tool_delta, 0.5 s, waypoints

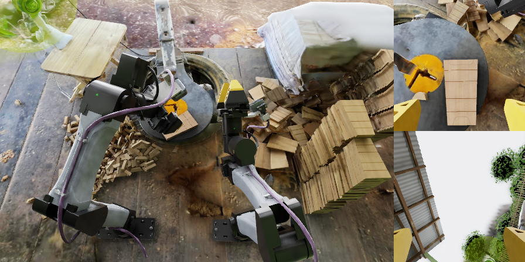R 106 522 448, -7 -59 80, -8 81 59, 84. L -61 571 390, 54 76 36, 55 1 -84, 74. Camera 928, 2 87 50, 100 -2 0

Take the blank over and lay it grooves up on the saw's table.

done
